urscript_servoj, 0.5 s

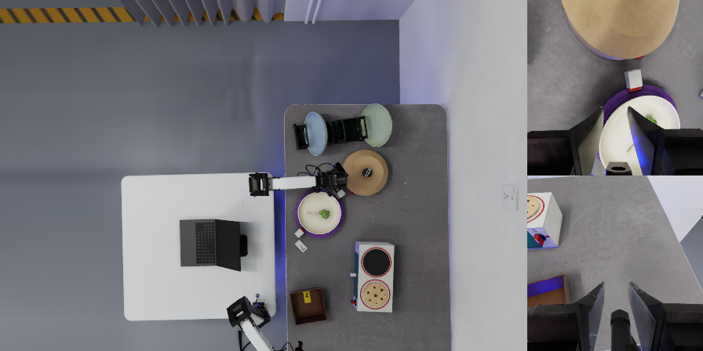R joints -54 56 53 -49 -35 -35, 222 -450 202, 74 -10 -67, -14 -99 0, 26. L joints 2 87 73 -58 8 -33, 332 283 136, 27 -13 -95, 51 -82 26, 28. Camera 63 333 2005, -1 0 -100, 100 -2 -1
servoj([-0.9492, 0.9739, 0.9274, -0.8526, -0.6029, -0.6177]) # right
rq_move(180) # right
servoj([0.0427, 1.5230, 1.2684, -1.0134, 0.1400, -0.5682]) # left
rq_move(173) # left

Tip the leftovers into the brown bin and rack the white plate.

rq_move(182) # right
servoj([-0.0103, 1.1860, 0.9325, -0.9530, 0.1938, -0.7742]) # left
